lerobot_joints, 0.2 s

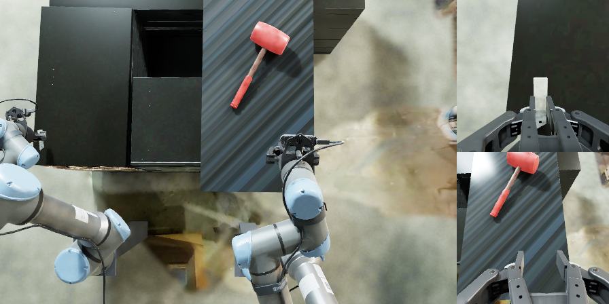R joints -72 -54 -112 -77 81 16, 375 -371 559, 46 -3 -89, -3 -100 2, 47. L joints -45 -119 -121 -30 90 36, 446 564 82, 1 -1 -100, 15 -99 1, 17. Camera 277 -201 1653, 7 0 -100, 0 -100 0
{"right_j1.pos": -72.5, "right_j2.pos": -54.3, "right_j3.pos": -112.4, "right_j4.pos": -77.4, "right_j5.pos": 80.6, "right_j6.pos": 16.1, "right_grip.pos": 54, "left_j1.pos": -44.8, "left_j2.pos": -119.0, "left_j3.pos": -121.3, "left_j4.pos": -29.7, "left_j5.pos": 89.7, "left_j6.pos": 36.0, "left_grip.pos": 19}

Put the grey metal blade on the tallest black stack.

{"right_j1.pos": -72.5, "right_j2.pos": -54.3, "right_j3.pos": -112.4, "right_j4.pos": -77.4, "right_j5.pos": 80.6, "right_j6.pos": 16.1, "right_grip.pos": 54, "left_j1.pos": -46.4, "left_j2.pos": -115.2, "left_j3.pos": -121.4, "left_j4.pos": -33.5, "left_j5.pos": 89.7, "left_j6.pos": 34.5, "left_grip.pos": 0}
